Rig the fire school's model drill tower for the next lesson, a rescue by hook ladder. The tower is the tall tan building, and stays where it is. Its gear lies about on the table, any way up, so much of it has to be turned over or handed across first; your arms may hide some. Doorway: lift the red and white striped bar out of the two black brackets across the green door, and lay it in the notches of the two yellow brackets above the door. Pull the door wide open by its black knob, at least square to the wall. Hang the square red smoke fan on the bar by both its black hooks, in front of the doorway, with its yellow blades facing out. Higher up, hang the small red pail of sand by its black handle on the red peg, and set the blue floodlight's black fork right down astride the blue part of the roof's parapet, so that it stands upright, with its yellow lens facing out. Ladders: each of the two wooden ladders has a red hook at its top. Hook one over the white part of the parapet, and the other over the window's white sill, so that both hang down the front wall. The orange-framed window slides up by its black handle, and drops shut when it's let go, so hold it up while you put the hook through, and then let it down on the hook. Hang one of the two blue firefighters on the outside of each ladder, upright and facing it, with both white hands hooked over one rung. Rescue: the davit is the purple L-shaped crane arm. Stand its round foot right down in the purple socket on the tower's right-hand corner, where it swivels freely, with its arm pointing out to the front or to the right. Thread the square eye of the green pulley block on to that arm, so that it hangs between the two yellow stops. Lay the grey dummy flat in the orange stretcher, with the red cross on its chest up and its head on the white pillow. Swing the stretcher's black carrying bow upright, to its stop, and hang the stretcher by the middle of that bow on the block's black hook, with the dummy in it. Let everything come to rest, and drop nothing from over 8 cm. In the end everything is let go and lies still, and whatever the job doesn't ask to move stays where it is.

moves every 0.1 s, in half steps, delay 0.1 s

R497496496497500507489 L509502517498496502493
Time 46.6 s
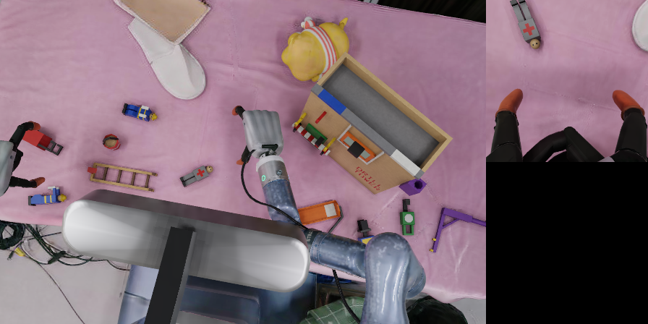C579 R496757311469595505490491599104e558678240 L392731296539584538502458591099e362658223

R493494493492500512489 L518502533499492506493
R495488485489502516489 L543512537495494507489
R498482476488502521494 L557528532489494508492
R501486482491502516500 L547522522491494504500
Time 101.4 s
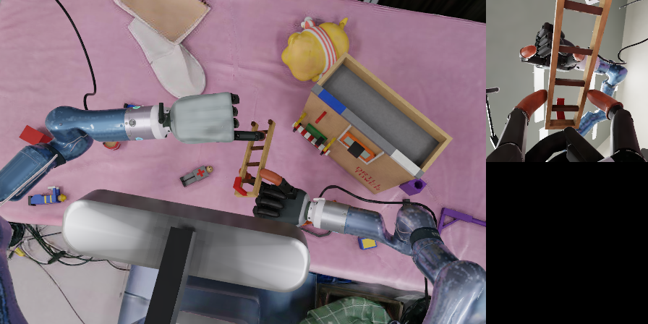C579 R505715283436431535431571515047e580665227 L500699298562579503578439489057e394678258

R535480500486514513490 L518438501506500501500
R538480499486514515490 L522428500508500501500
R526484499492510510490 L513452502
R526488499490510510490 L514454499506500501500
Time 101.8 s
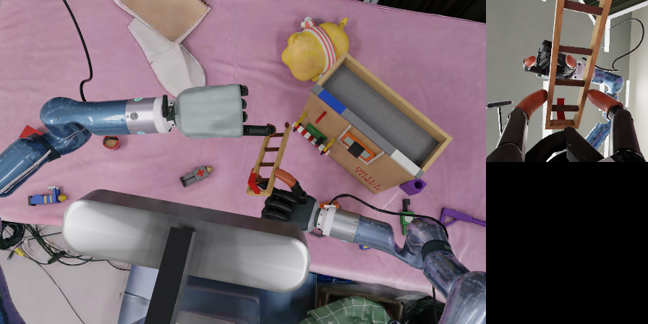C579 R511712283446430546427567515047e583663224 L503687298561579507579440486057e393671260

R533488500486512513490 L520442498506500501500
R536488499486514515490 L526426495508502501500
R526492499492510510490 L516452499506500501500
R522494500491508508490 L516454499506500501496
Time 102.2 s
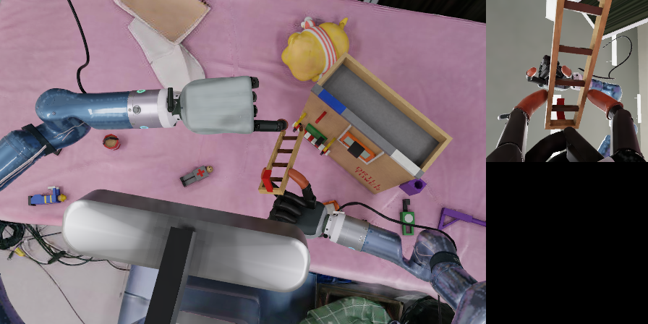C579 R516710282455430556423561515047e586663220 L507676297561579510579441483057e394665262

R527496501488510510490 L522444496509500502500
R530496498488512510490 L527428493510502500500
R520498498493508507490 L518454497506500501500
R518498501493508507490 L520456498509500502500
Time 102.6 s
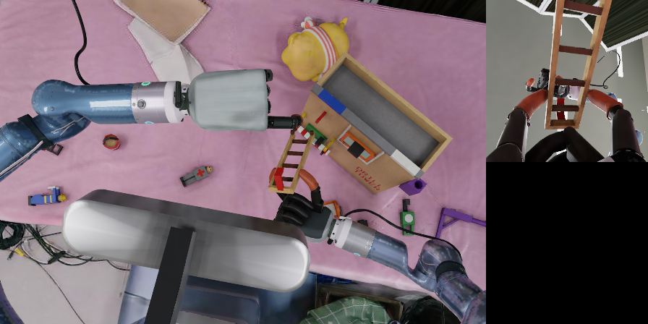C579 R521709282463432563420558515047e588662217 L511665296560579513579443479057e395658263

R522500500490510510490 L526444495509500502500
R526500499488512510490 L531430492511502502500
R518500501491508506490 L520454496508500501500
R520502500491508508490 L523456494511500502493
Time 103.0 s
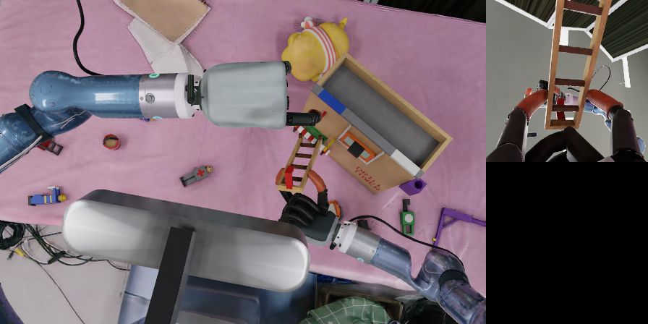C579 R525709282471434570417554516047e589663215 L516654295559579517580445476057e399650265

R526504499488512512490 L531448492511500504493
R528506497486514513490 L538436487513502504500
R518504499490510510490 L524462496509500504500
R518506501491510508490 L531468490513500506500
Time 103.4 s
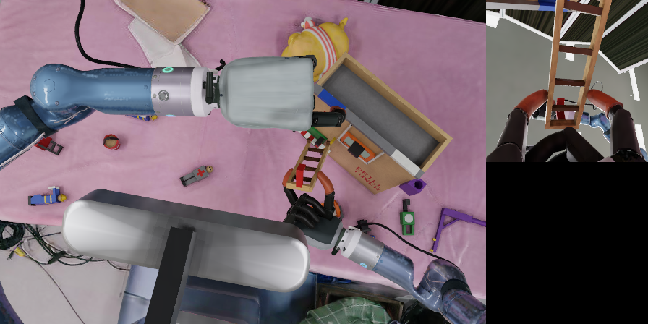C579 R529710282481438576415549518047e591663212 L522644293558579522581449471052e404641265

R520508500490510510490 L545464488518502509500
R522510498488510510490 L553452478522504508500
R514506497493508507490 L532472488515502505500
R512508498493508507490 L536500485518502507492
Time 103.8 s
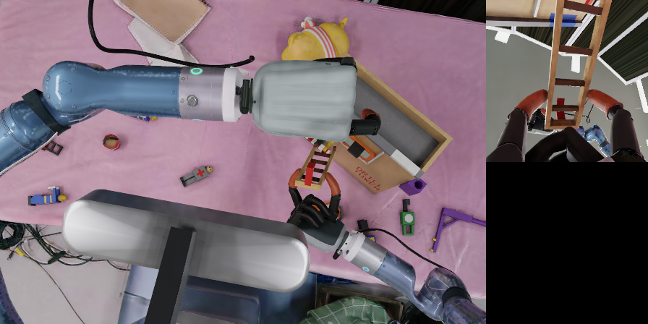C579 R532712281490443581413545520047e592664210 L530636290554578530583457464052e412633265

R516512499490510510490 L552522482525502514492
R514510499492508510490 L549518477523502512500
R512512500491508508490 L534534486518502509500
R514514499492510510490 L531556490518502511500
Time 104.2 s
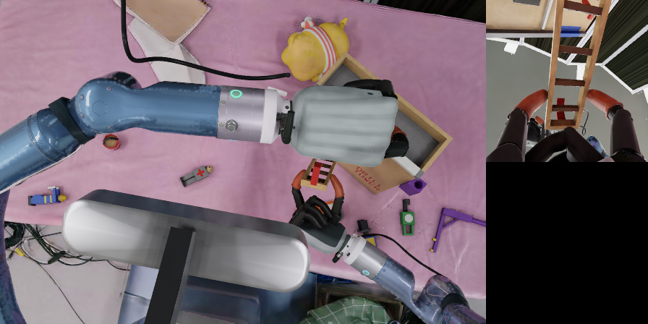C579 R535713281497447585412541523047e592665208 L538639286549577541585468458045e418630264

R516516499490510510490 L534570484519502513500
R510510498493508507490 L522542488512502508500
R510512498493508507490 L515544493509502506500
R512520498488510510490 L516558497513500506500
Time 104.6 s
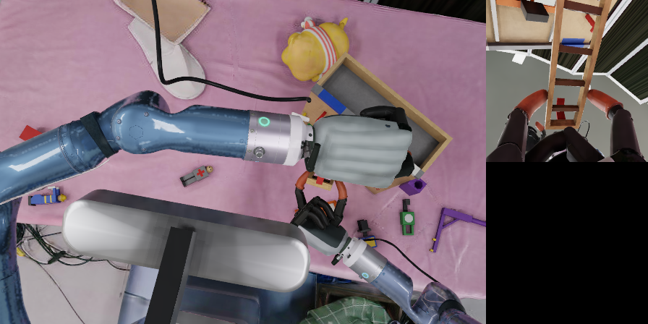C579 R537716281505452587411537526047e593667207 L544650284545575549586479453045e422631265

R514524499486512513490 L517576493514502510500
R510516498492510510490 L512550498509502506500
R508516499493510507490 L510548498509502504500
R510520498492510510490 L511560496511502506500
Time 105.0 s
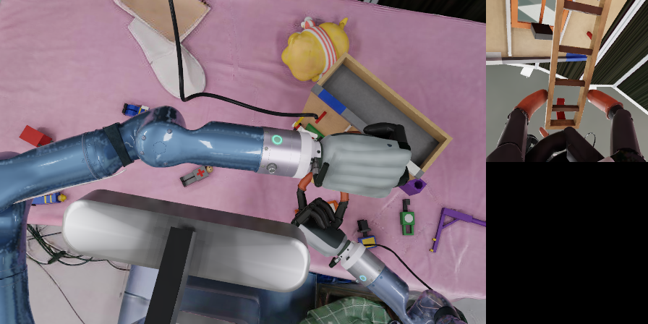C579 R539720280514459590410533529047e593669205 L546661283542572555586487451045e425635266

R510524498490510512490 L511576496512502508500
R508516499493508507490 L508550499507500505500
R508518501491510508490 L506552499507500505500
R510526500490512512490 L509562502509500506500
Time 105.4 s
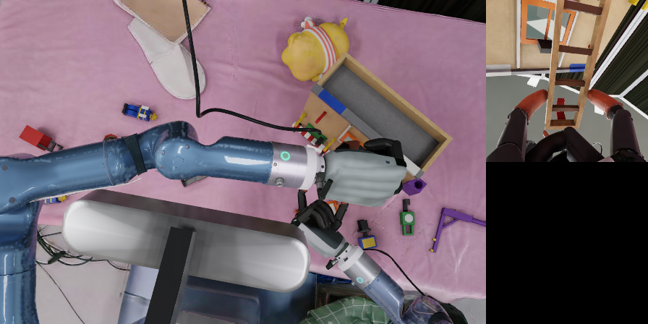C579 R541723280522465591410530533047e593672203 L548673282540570559586494449045e427640268

R510532498488512514490 L508578499510502508500
R506522499492510510490 L506550499507502505500
R506522499491510508490 L504550501507500505500
R506528499490512510490 L505562505509500504500
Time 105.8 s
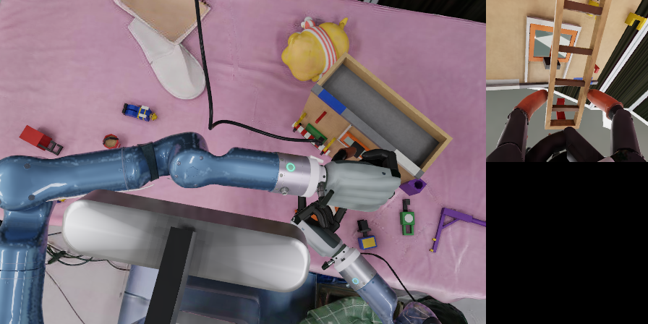C579 R543729280531473591411525538047e592676201 L550685283537568563586501448045e430645269

R506534499488512512490 L505578503509502506500
R502522500492508510490 L503552504505500505500
R504518499495508507490 L503550506505500505500
R504520501493508507490 L504560509509500504500
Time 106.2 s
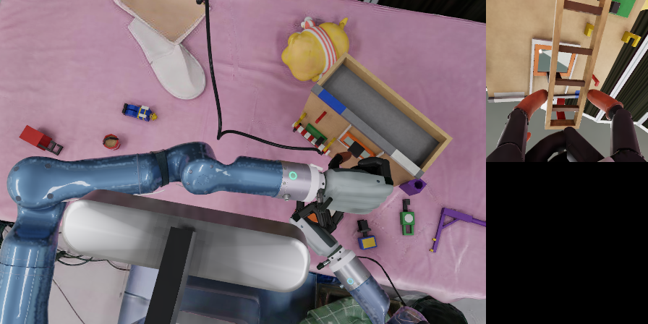C579 R543734279538482590412522542047e592680200 L551697283535566567585507448045e433652269

R504524501491508508490 L503576508509502506500
R504514501495506505490 L501550506505500503500
R502516500495506505490 L501550508505500503500
R504520501495508507490 L503560518509502504500
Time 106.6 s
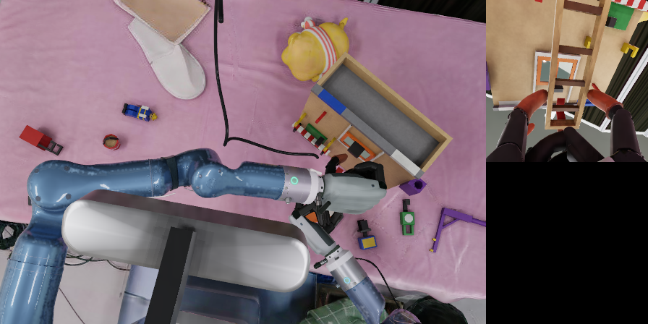C579 R544737279542487590413520544047e591682199 L551708284534563569584512447044e435658269

R504518501495506507490 L501554514507502505500
R505516503495506505490 L505538517
R505518503495508505490 L511530526
R502514502497506505490 L508520519
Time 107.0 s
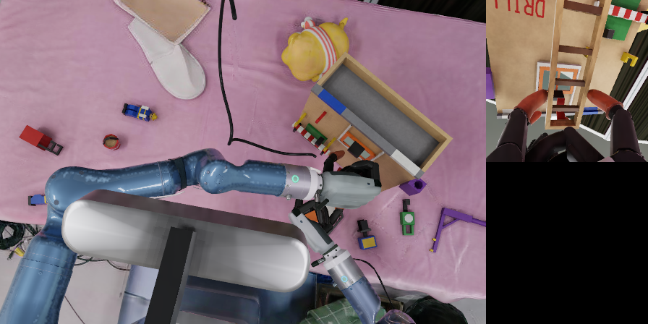C579 R544741280547492588414518548047e590684199 L553718289533560573583517447044e437667267

R505514503495506505490 L502506502
R507516505493508507490
R508518509493508507490
R510516510493508507490
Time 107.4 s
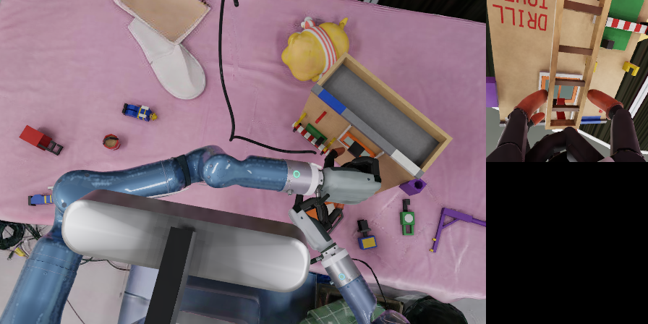C579 R545744280551497586415516551047e589686198 L553720290533561572583517447044e438670266

R510510508496506503490
R508502509
R508500511
R510500512
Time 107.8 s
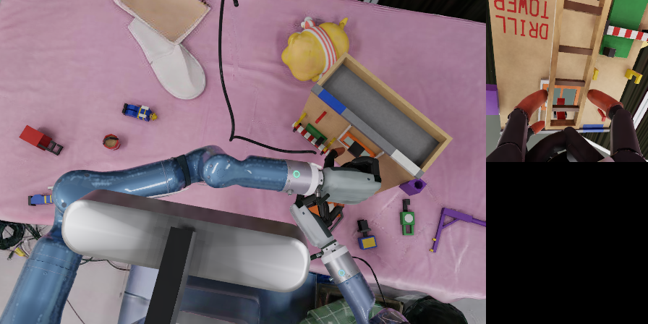C579 R546745282553500584417516553047e589687198 L553720290533561572583517447044e438670266

R512500512
R512500510
R512498510
R512498510
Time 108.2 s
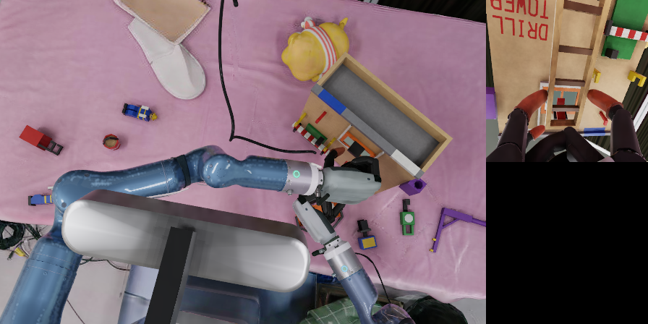C579 R548746284554501584417516553047e589687199 L553720290533561572583517447044e438670266

R507498507
R503498504
hold
hold
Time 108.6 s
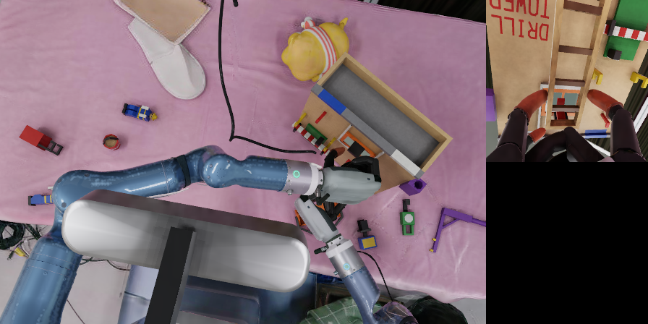C579 R549745285554500584417516553047e589686200 L553720290533561572583517447044e439670266

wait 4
L503504506500500502500
L504508509
L505506507
L507506503
L507508505
